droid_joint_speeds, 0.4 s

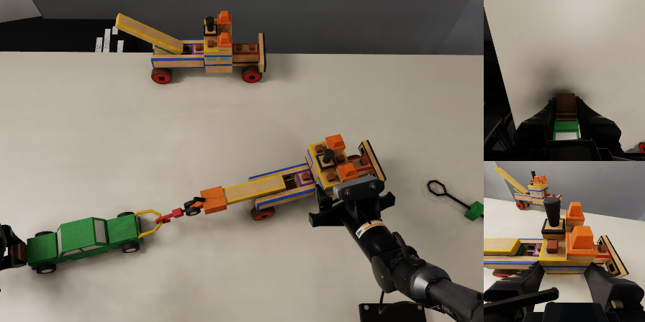R joints 22 86 -17 6 -32 -1, 318 -190 103, 83 24 -51, 27 -96 -2, 63. L joints 52 94 -48 -12 56 -52, 194 438 49, 6 -21 -98, 97 26 0, 32. Camera 9 5 865, 43 -1 -90, 0 -100 1

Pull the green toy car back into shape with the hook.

[0.04, -0.01, 0.00, 0.08, 0.01, -0.07, 0.22, 0.02, 0.01, 0.00, -0.03, 0.01, 0.04, 0.54]
